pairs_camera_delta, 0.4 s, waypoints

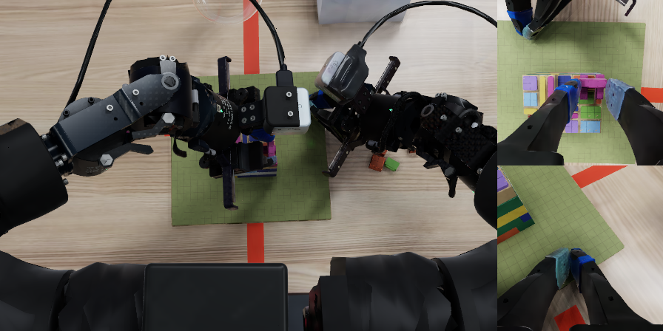R 78 -77 896, -67 -20 71, 51 -83 25, 0. L 22 -18 819, 52 23 82, 5 95 -29, 22. Camera 849, -1 -29 -96

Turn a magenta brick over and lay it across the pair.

R: position x=+4 y=+5 z=+6 rotation rx=+0.4 ry=-0.3 rz=+0.1 | L: position x=-1 y=+2 z=+3 rotation rx=+0.1 ry=-0.2 rz=+0.1 grip=-10
